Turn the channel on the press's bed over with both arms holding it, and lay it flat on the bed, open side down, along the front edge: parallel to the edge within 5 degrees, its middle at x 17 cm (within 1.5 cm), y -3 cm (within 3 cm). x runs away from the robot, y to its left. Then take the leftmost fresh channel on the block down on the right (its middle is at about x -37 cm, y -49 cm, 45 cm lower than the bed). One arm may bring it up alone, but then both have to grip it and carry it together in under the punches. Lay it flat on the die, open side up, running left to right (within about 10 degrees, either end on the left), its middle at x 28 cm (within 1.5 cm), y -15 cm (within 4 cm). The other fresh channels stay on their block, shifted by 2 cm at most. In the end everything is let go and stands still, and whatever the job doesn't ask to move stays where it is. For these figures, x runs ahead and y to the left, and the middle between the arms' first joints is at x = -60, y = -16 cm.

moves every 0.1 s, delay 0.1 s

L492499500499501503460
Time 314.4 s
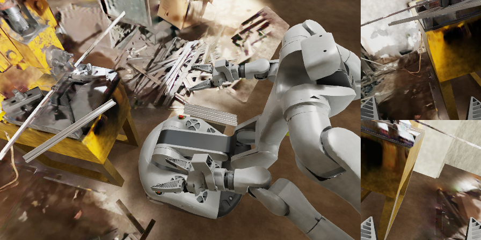C555 R516680440411538525513468594119e667639376 L483680312410538522534529590119e606616227

L484498501498503506460
L467495503496506511460
L455494504495507515473e474527500
L446491504493508519483e465531501
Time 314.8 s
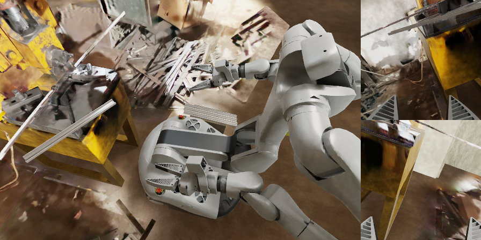C555 R516680440411538525513468594119e667639376 L474679312408529525535536586058e600620227

L440488503492507521500
L438487504491507521500
L437485504490506522500
L437483504488504521500
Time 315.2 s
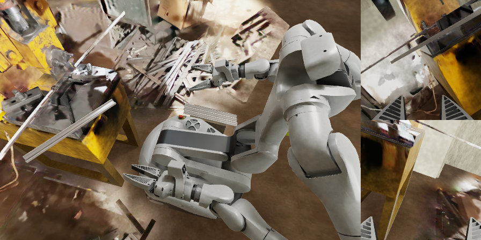C555 R516680440411538525513468594119e667639376 L452679314406508533531555577047e584632228

L435480502487503521500
L434479502486502520500
L433478501486501519500
L434477501484499517500
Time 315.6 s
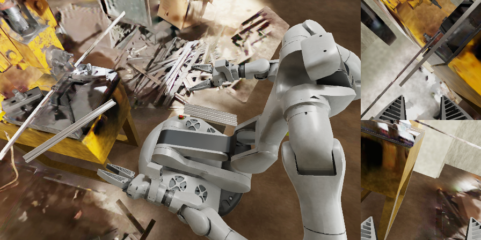C555 R516680440411538525513468594119e667639376 L428676316408490537518576563047e564642234

L435478502483498515500
L437480501481497512500
L438481501479496510500
L442482502478495506500
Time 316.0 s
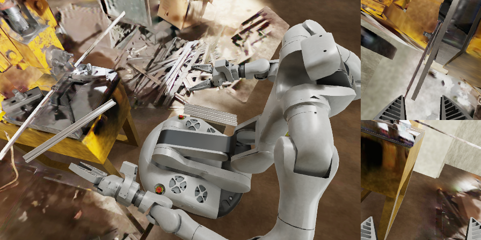C555 R516680440411538525513468594119e667639376 L404672317410484540502592540047e547646242

L445482502477495503500
L455483502479496501500
L462484501482496499500
L472488502488497499500
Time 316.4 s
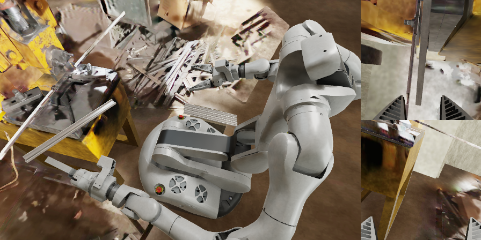C555 R516680440411538525513468594119e667639376 L385669319408495539499600509047e535643247

L479489503494498500500
L489494501
L496496500
hold
